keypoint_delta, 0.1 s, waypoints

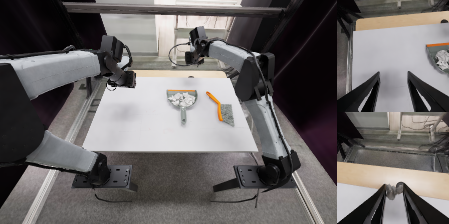R 136 446 696, -12 73 68, 99 3 15, 36. L -185 409 459, 5 83 56, 100 0 -9, 57. Camera 553, 1 81 58, 100 -1 0

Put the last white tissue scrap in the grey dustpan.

R495475476510500503490499500 L500500500504500500495499501
